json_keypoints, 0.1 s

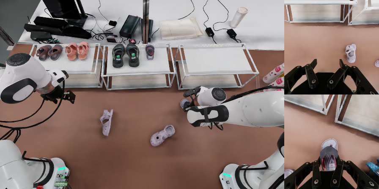R 408 -295 43, 22 12 -97, 46 -89 -1, 59. L 334 438 253, 0 0 -100, 4 -100 0, 83. Camera 6 6 1012, 46 2 -89, 3 -100 0
{"right": {"points": [381.3, -309.5, 158.7, 389.7, -259.7, 42.9, 425.7, -330.0, 42.2]}, "left": {"points": [334.8, 438.3, 372.6, 336.4, 386.1, 252.9, 332.6, 489.4, 252.4]}}

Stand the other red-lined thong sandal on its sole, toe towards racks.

{"right": {"points": [407.5, -295.7, 155.3, 434.6, -272.0, 39.2, 440.3, -310.6, 39.1]}, "left": {"points": [334.9, 438.2, 372.6, 336.5, 385.8, 252.9, 332.7, 489.7, 252.5]}}
